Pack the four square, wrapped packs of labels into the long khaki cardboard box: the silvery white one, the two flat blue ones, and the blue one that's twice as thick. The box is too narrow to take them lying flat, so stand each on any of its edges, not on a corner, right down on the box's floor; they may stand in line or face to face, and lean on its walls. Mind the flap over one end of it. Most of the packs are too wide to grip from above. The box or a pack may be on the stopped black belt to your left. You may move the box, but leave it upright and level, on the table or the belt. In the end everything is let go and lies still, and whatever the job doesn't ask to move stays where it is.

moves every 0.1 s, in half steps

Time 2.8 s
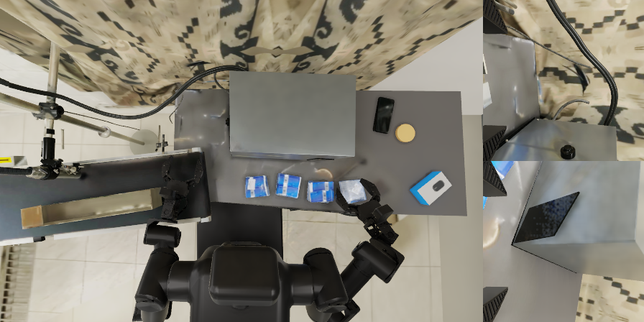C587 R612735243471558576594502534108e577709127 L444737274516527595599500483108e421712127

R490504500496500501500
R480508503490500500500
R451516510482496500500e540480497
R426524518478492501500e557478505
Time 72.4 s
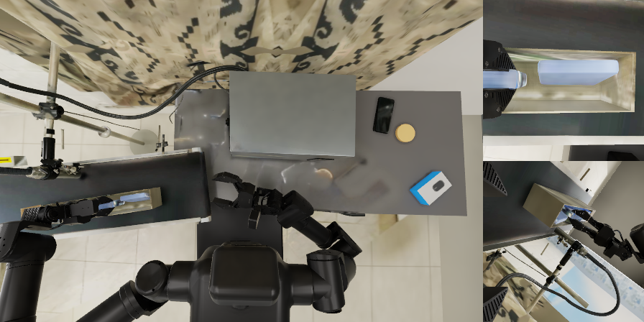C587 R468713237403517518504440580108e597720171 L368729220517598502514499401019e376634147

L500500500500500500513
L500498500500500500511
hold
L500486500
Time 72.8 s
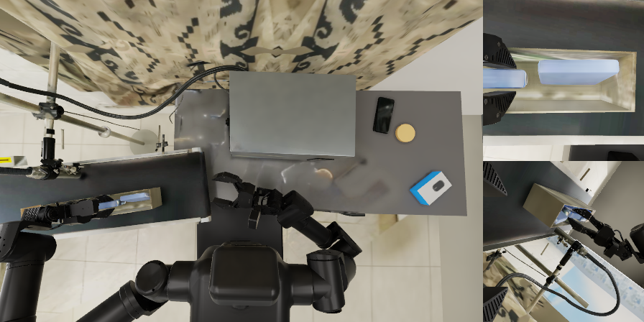C587 R468713237403517518504440580108e597720171 L368729220517599502514499401030e377634146

L500472500
L500442500
L500418502
L497412505
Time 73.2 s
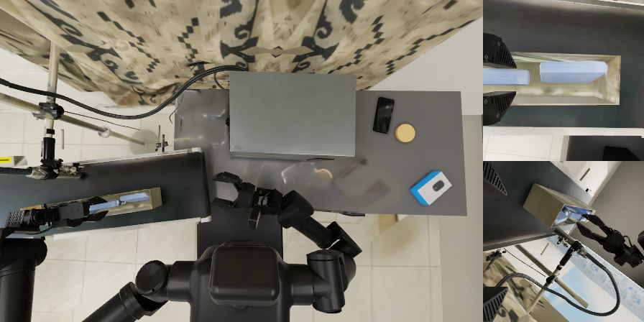C587 R468713237403517518504440580108e597720171 L368716219518598501515498401031e379631144

L495414503
L493438504
L495460503
L499482502
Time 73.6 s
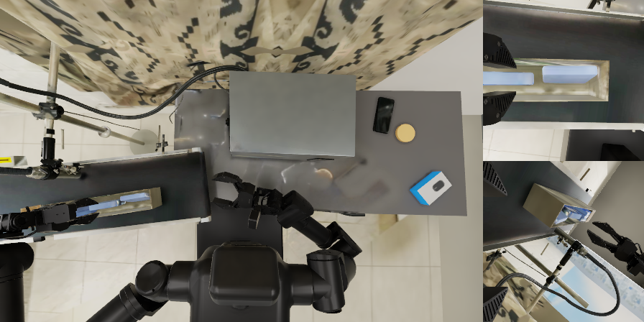C587 R468713237403517518504440580108e597720171 L367706220517599502514499401031e380629143

L499492502
hold
hold
hold
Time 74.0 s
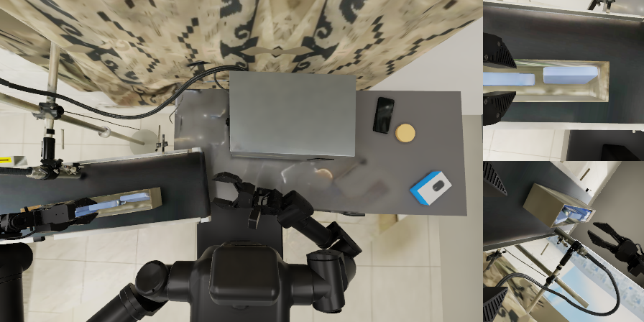C587 R468713237403517518504440580108e597720171 L367705220517599502515499401031e380629142

hold
hold
hold
hold
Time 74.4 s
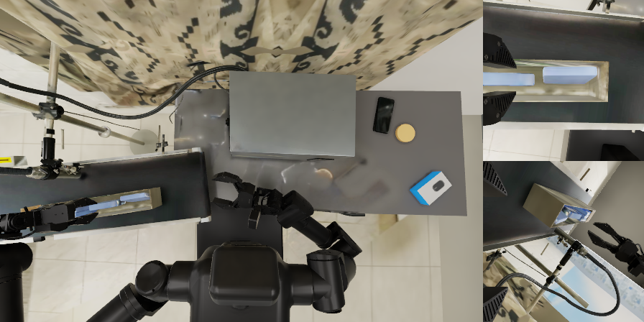C587 R468713237403517518504440580108e597720171 L367705220517599502514499401031e380629143

hold
hold
hold
hold
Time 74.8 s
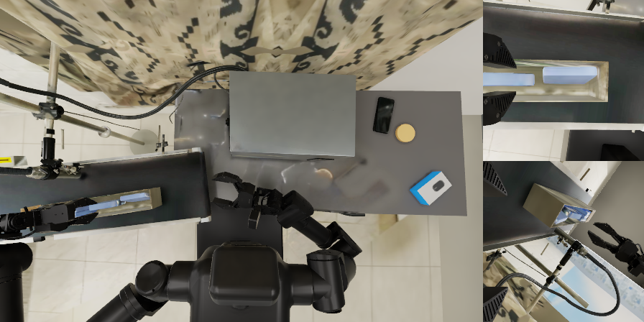C587 R468713237403517518504440580108e597720171 L367705220517599502514499401031e380629142

done
